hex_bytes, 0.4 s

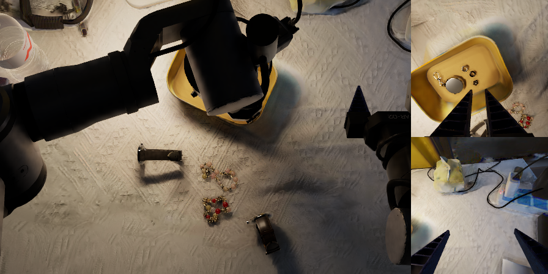R 283 921 218, 0 58 81, 100 0 0, 103. L 38 948 218, 13 99 9, 64 -1 -77, 23. Camera 1011, 0 99 16, 100 0 0

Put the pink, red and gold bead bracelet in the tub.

80080080080080080000066097C6C86B985DE029C7
